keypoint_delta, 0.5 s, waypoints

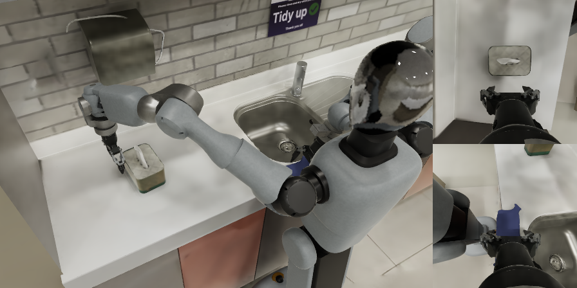R 330 1032 866, -41 91 -10, -35 -5 94, 102. L -355 936 817, 0 100 0, 55 0 -83, 99. Camera 1056, 1 71 70, 100 -1 0

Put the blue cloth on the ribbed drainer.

R496529495498499499500499500 L500500500502500496497500504
